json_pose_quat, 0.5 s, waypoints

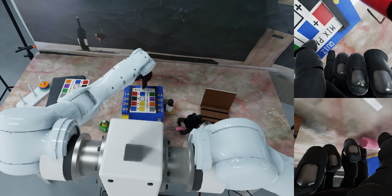R 366 -194 11, -3 56 -83, -100 -5 0, 27, tips -31 -122 202, -6 -159 189, -7 -127 124, 12 -123 117, 18 -112 91. L 543 16 129, -26 -2 -97, 96 5 -26, 34, tips -12 126 211, 6 157 201, 4 121 123, 13 120 110, 28 119 94. Camera -191 -32 915, 64 2 -77, 7 -100 3
{"right": {"position": [0.366, -0.194, 0.011], "rotation": [0.202, -0.694, 0.657, 0.214], "gripper": 0.027, "thumb": [-0.031, -0.122, 0.202], "index": [-0.006, -0.159, 0.189], "middle": [-0.007, -0.127, 0.124], "ring": [0.012, -0.123, 0.117], "little": [0.018, -0.112, 0.091]}, "left": {"position": [0.543, 0.016, 0.129], "rotation": [0.087, -0.683, -0.719, 0.097], "gripper": 0.034, "thumb": [-0.012, 0.126, 0.211], "index": [0.006, 0.157, 0.201], "middle": [0.004, 0.121, 0.123], "ring": [0.013, 0.120, 0.110], "little": [0.028, 0.119, 0.094]}}

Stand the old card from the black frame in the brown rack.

{"right": {"position": [0.366, -0.194, 0.033], "rotation": [0.203, -0.694, 0.657, 0.213], "gripper": 0.032}, "left": {"position": [0.542, 0.015, 0.129], "rotation": [0.088, -0.683, -0.718, 0.098], "gripper": 0.036, "thumb": [-0.011, 0.127, 0.211]}}
